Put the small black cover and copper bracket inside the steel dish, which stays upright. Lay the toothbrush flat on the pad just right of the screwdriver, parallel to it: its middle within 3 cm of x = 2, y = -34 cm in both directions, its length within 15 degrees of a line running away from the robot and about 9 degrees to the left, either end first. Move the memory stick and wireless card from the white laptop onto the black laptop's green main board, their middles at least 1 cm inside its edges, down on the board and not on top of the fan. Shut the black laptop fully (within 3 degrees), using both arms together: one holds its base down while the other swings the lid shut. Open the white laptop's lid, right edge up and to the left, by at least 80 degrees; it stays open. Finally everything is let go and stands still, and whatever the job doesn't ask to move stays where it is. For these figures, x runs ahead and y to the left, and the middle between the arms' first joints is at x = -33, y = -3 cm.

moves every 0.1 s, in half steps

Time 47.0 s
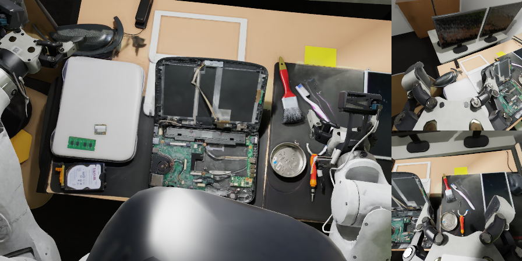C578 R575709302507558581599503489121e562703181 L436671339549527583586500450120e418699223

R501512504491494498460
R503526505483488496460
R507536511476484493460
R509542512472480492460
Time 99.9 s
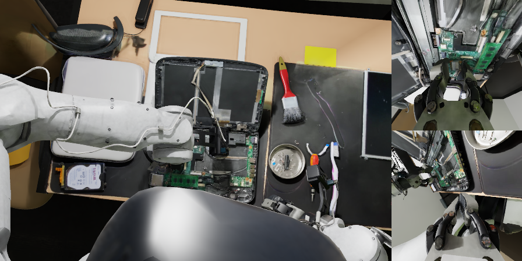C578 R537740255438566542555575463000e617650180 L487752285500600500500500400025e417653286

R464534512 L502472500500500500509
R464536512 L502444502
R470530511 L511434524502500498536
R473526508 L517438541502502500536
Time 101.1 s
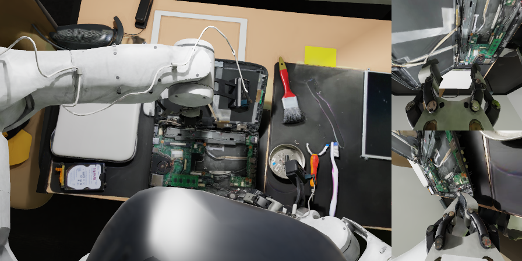C578 R528750259438566542555575463000e613661188 L497724307499600499496499400069e424637291

L525450556e532460505
L525452556502502500500e536456504
L522456561
L518462553
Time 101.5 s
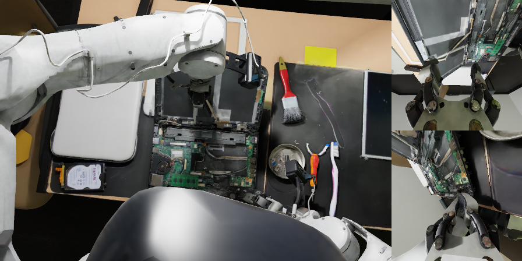C578 R528750259438566542555575463000e613661188 L501715317499600500495500400069e430630292

L516468546500502500500
L515474538e529472500
L509484523e520470500
L501496522
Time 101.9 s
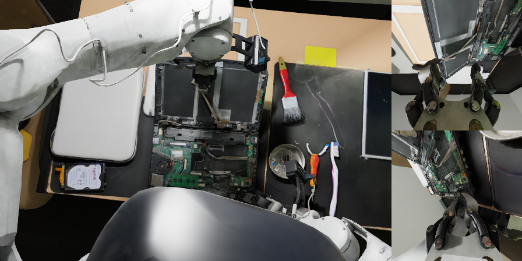C578 R528750259438566542555575463000e613661188 L504711324499600499494499400069e435627292

L500506520
L502508520
L502510516
L501510512e516490498
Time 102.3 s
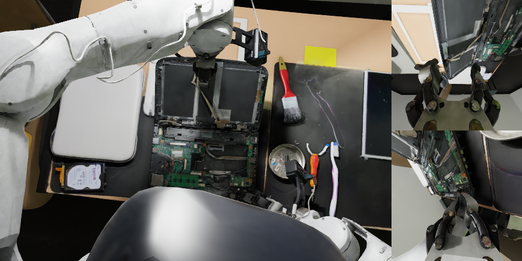C578 R528750259438566542555575463000e613661188 L504713327499600499494499400069e438627292

L501508512e516486498
L498504517
L502504516
L502502508
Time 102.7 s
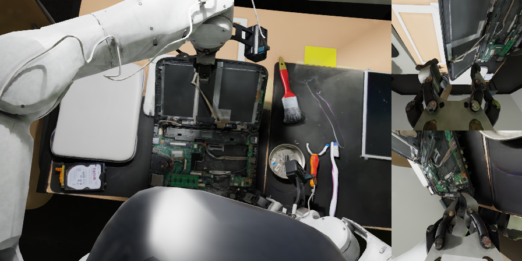C578 R528750259438566542555575463000e613661188 L504714330499600500494500400069e440626291

hold
hold
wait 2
L491498469
L485492442
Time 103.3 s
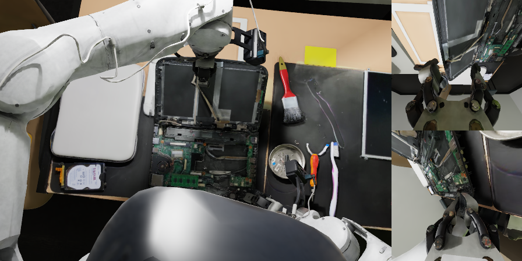C578 R528750259438566542555575463000e613661188 L503714326499600500494499400069e438626291

L489490457
L487506460502500500464
L479522449502498500464
L474530436498500500475
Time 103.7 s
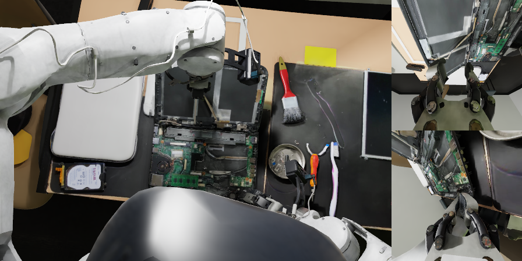C578 R528750259438566542555575463000e613661188 L501715318499600501495501400041e432624292

L474534440498500500492
L475542442
L475546442500498500500
L484528463
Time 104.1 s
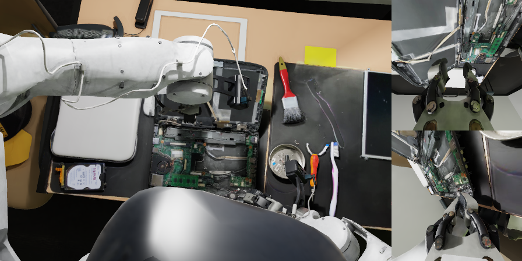C578 R528750259438566542555575463000e613661188 L496724306499600500496500400034e426626292

L483528461
L482536455
L474546440498498500500
L484528463
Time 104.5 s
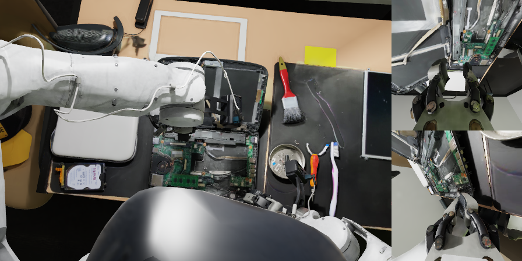C578 R528750259438566542555575463000e613661188 L493730298500600501497501400034e423629292

L482528463
L480536455
L474544440496498501500
L483528461e487528497
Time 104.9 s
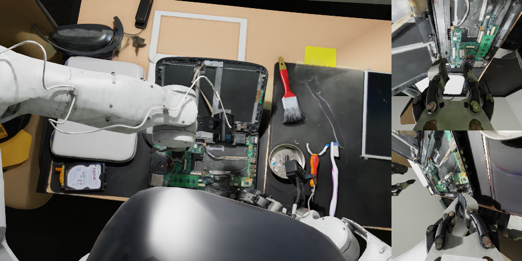C578 R528750259438566542555575463000e613661188 L489737289499600500498500400034e421632291

L489528476e489530496
L491532479
L491532477
L492524483
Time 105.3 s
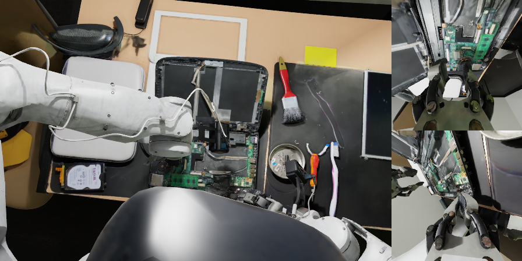C578 R528750259438566542555575463000e613661188 L487743286499600500498500400034e420637291

L498520490
L501520494
L500518498
L500516500
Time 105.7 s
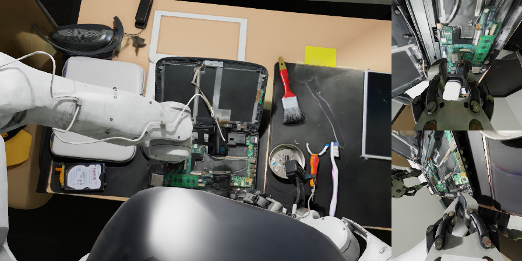C578 R528750259438566542555575463000e613661188 L487747285499600499498499400034e421639291

L500516500
L500516500
L500514498
L500508500
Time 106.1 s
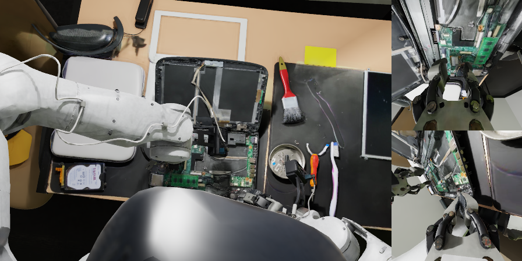C578 R528750259438566542555575463000e613661188 L487749285499600499498499400034e422641290

hold
hold
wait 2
L502506498
L503512497
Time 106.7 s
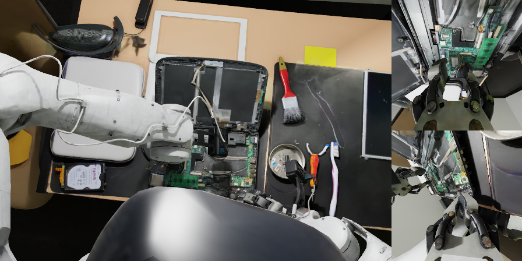C578 R528750259438566542555575463000e613661188 L487750285500600499498499400034e422641290

L503510497
L502508500
L500508500
L500508500
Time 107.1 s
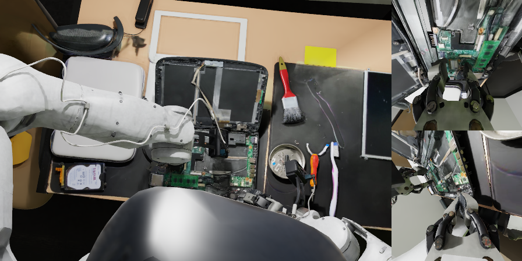C578 R528750259438566542555575463000e613661188 L487752284499600499498499400034e423642290

L500506500
L500506502
L500508500
L500504500
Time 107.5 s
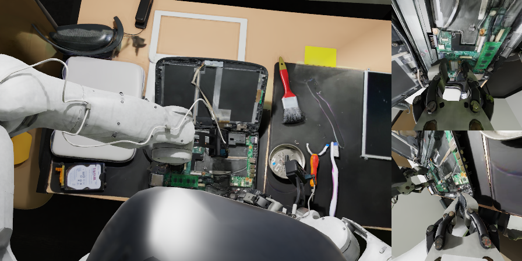C578 R528750259438566542555575463000e613661188 L487753284499600500498500400033e423643290

L500500500
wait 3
L500500500500500500467
L500498500500500500467
L500498498500500500476
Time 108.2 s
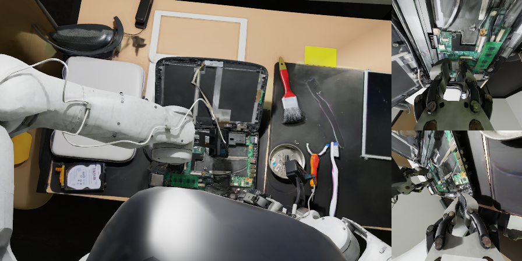C578 R528750259438566542555575463000e613661188 L487753285500600500498500400025e423643290

L500498498500500500476
L500498500500500500476
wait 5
L500496502
L502492502500502500490
L507494503500506500490
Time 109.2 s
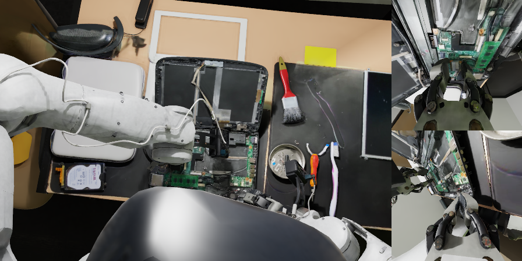C578 R528750259438566542555575463000e613661188 L488752284499600499497499400025e424642290

L511498506500508500490
L510500506
L503498505
L502498502
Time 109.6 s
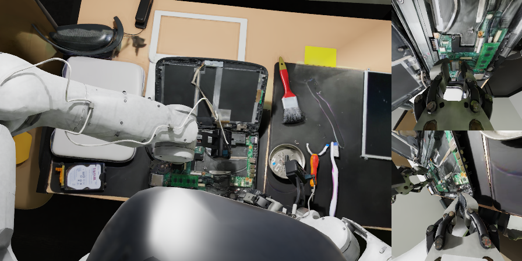C578 R528750259438566542555575463000e613661188 L489752285499600499494499400025e425642290

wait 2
L503500503
L502500508
L501500506500500500514
L501500504500500500509
L502498502500500500506
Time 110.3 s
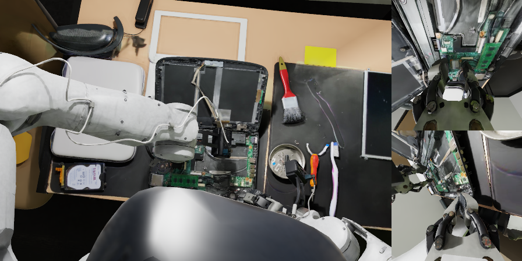C578 R528750259438566542555575463000e613661188 L489752286499600499494499400033e425642290

hold
hold
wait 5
L500474502
L501446504
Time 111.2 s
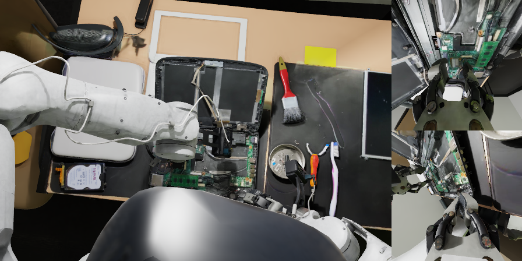C578 R528750259438566542555575463000e613661188 L489749286499600499494499400033e425640291

L513426530502500500537
L522424554502500500537
L531426573502500498525
L530428579502500498508e504480501
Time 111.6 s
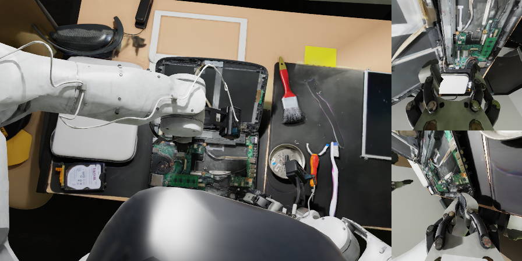C578 R528750259438566542555575463000e613661188 L493734296499600499493499400068e425633292

L532430579e511484502
L533432577
L534432579
L532432581
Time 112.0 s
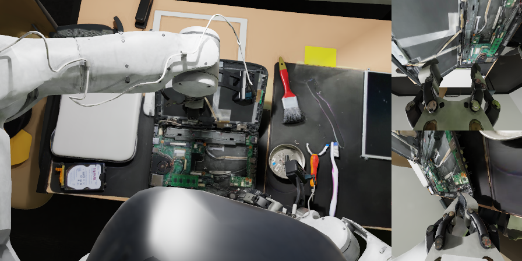C578 R528750259438566542555575463000e613661188 L499720311499600499493499400069e429629292

L531438583
L529444586
L520472563
L508496537
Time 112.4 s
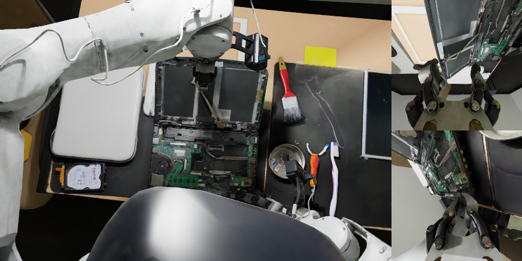C578 R528750259438566542555575463000e613661188 L504711324499600500493500400069e436626292

L500510518e518492498
L499514515e518490498
L498508517
L499506515
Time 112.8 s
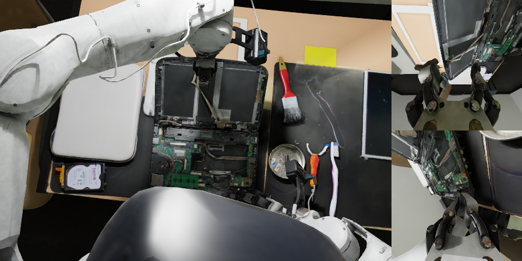C578 R528750259438566542555575463000e613661188 L504713328499600500494500400069e439626291

L501508512
L500510510
L499508506
L498506500
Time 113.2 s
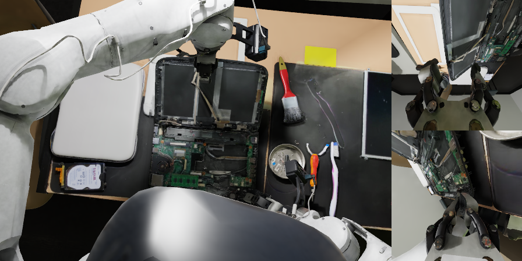C578 R528750259438566542555575463000e613661188 L505713330499600500494500400069e440626291

L498506498
L498506498
L498506498
L498506498
L498506498
hold
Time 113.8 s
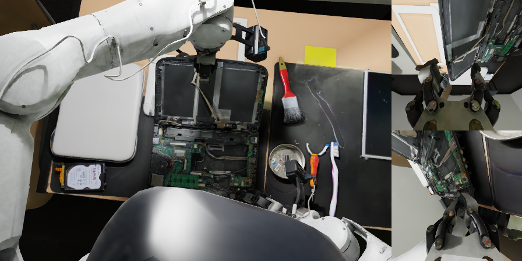C578 R528750259438566542555575463000e613661188 L504714330499600500494500400069e440627291

hold
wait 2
R502506500
R502512500
R502514498
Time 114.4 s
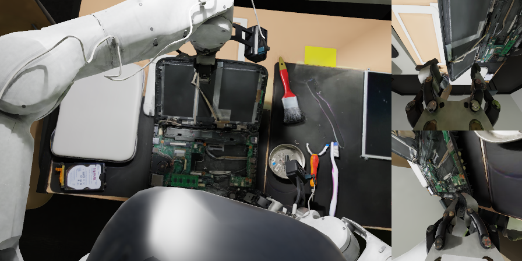C578 R528751259438566542555575463000e613662188 L504714330499600500494500400069e440627291

R500514498
R502514498
R502512498
R502512498
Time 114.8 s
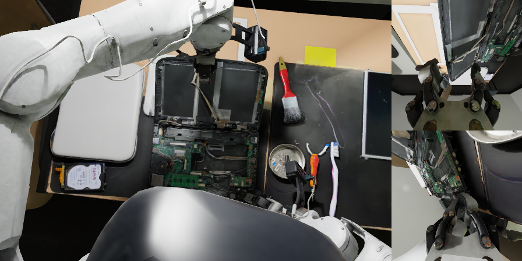C578 R528753259438566542555575463000e613663189 L504714330499600500494500400069e440627291

R502510498
R502510498
R501512496
R500500500
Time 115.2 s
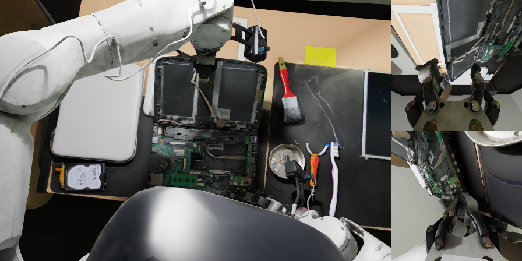C578 R528754259438566543555576464000e612663189 L504714330499600500494500400069e440627291

R500500500500500500500
hold
hold
hold
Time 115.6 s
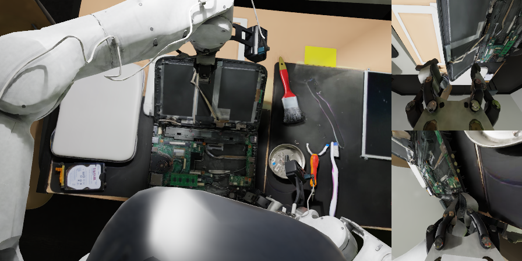C578 R528754259438565543555576464000e612663189 L504714330499600500494500400069e440627291

hold
R502506498 L500520502
R502508498 L500536502
R503510497 L500538500
R503510497 L502524500
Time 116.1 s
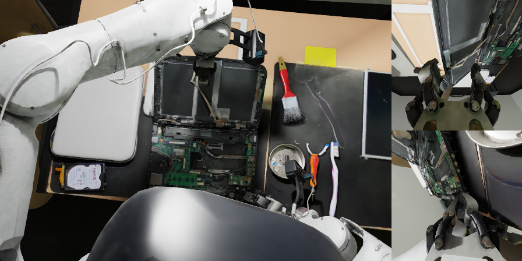C578 R528754260437564543554576465000e612664189 L504720330499600500494499400069e441630291

R505510495 L502518502
R505510495 L502518502
R505510495 L502518500
R505510495 L502516500
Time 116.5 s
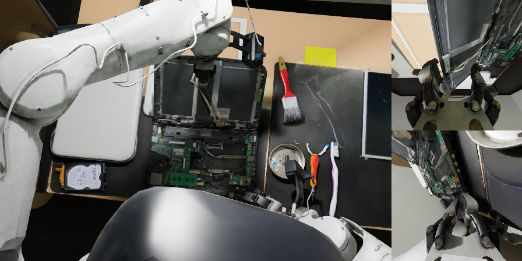C578 R528754260437564543554577465000e612664189 L504723330499600500494499400069e442632291

R505510495 L502514502
R505510495 L500514502
R505510495 L502514500
R505510495 L502510500
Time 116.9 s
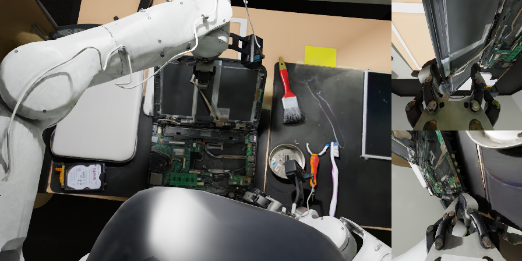C578 R528754260437564543554577465000e612664189 L504726331499600499494499400069e443633291

R505510495 L502504500
R505510495
R505510495
R505510495
R505510495
R505510495
R505510495
R505510495
R505512495 L500486490
R505512495 L497474478
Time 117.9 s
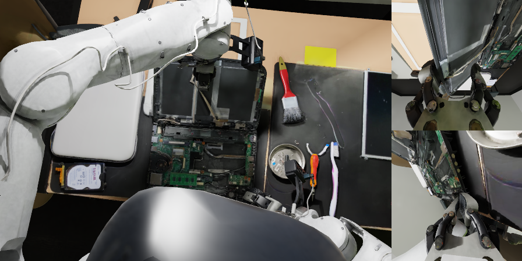C578 R528754260437564543554577465000e612664189 L504725329499600500494500400070e442632291

R505512495 L496456462
R507512494 L497446449
R507512494 L500462465
R507512494 L500466461
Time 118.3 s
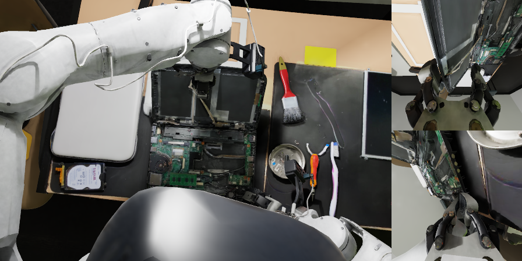C578 R528754260437564543554577465000e612664189 L503718322499600500494500400070e436626292

R507512494 L497462448
R507512494 L496456437
R507512494 L495462433
R507512494 L495466431
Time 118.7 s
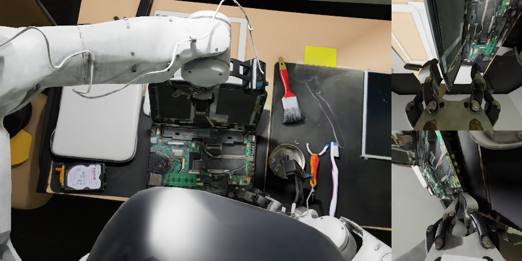C578 R528754260437564543554577465000e612664190 L502712311499600500494500400070e431622292

R507512494 L495468431
R507512494 L495476429e489466494
R507512494 L496484427e493468495
R507512494 L493488432
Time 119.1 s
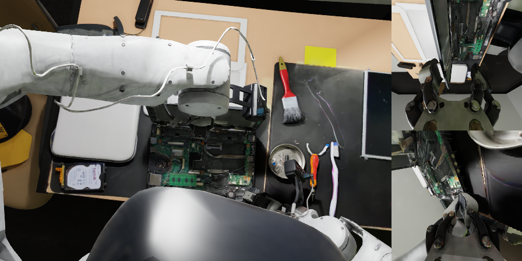C578 R528754260437564543554577465000e612664190 L501707295499600500494500400070e428616291

R507512494 L493498432
R507512494 L494504428
R507512494 L494506434
R507512494 L494512436
